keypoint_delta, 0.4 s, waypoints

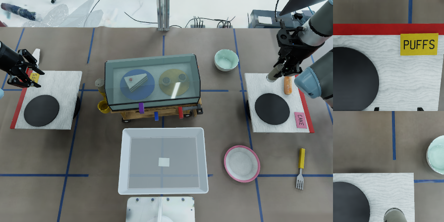R 433 602 396, 1 100 0, 2 0 100, 40. L -502 625 369, 20 98 -1, 1 0 100, 55. Camera 811, 0 94 35, 100 0 0

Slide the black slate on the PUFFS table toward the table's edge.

R501500498499500543497499463 L487499497504499496503500505
